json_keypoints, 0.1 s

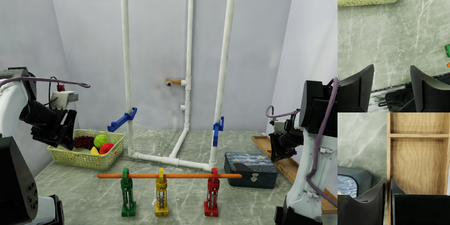R 373 -445 62, 68 6 -73, 8 -100 0, 4. L 173 332 230, 65 -16 -74, -24 -97 0, 52. Camera -321 -11 520, 94 3 -35, 3 -100 0
{"right": {"points": [291.3, -451.7, 149.5, 372.5, -432.8, 62.3, 374.4, -456.6, 62.2]}, "left": {"points": [94.5, 351.4, 319.1, 164.4, 297.6, 230.2, 181.5, 367.2, 230.4]}}

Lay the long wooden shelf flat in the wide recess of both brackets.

{"right": {"points": [276.1, -454.2, 201.2, 373.8, -439.4, 132.5, 375.2, -459.3, 133.0]}, "left": {"points": [94.4, 351.3, 319.1, 164.4, 297.4, 230.3, 181.6, 367.2, 230.6]}}
